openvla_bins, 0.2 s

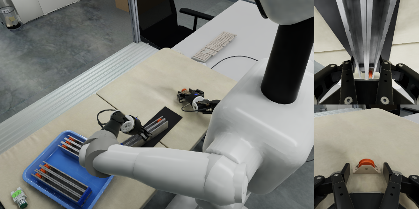R 153 -71 1223, -30 -37 88, 94 -25 22, 63. L -49 127 1003, 41 30 86, -64 -58 51, 43. Camera 881, 0 -66 -75

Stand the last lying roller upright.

128 118 117 126 126 117 180 128 128 128 128 128 128 1
